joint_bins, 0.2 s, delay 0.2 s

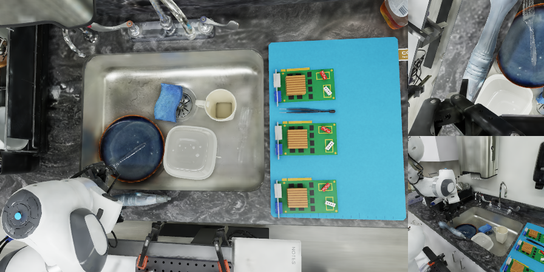R joints 39 -16 -18 -157 -9 142 95, 362 141 89, 1 -1 -100, 93 38 0, 88. Camera 444 -185 865, 8 13 -99, 2 -99 -13

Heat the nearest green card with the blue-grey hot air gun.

127 124 132 124 129 127 139 255
